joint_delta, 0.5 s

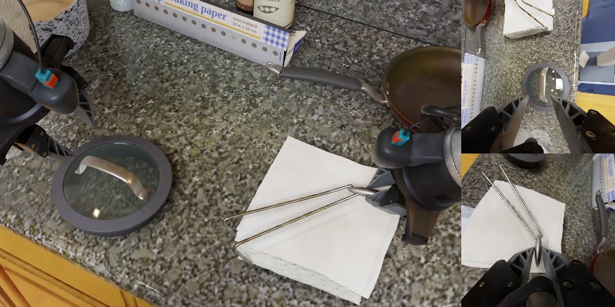R joints -10 -57 23 -63 7 12 77, 585 -96 75, 20 46 -87, 96 10 27, 11. L joints -13 -24 -2 -98 -13 30 -80, 482 242 141, 27 -21 -94, -96 3 -29, 39. Camera 184 -76 602, 58 24 -78, 38 -92 0

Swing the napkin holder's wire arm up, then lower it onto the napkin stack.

R580563431224431675452495 L500500500500500500500501
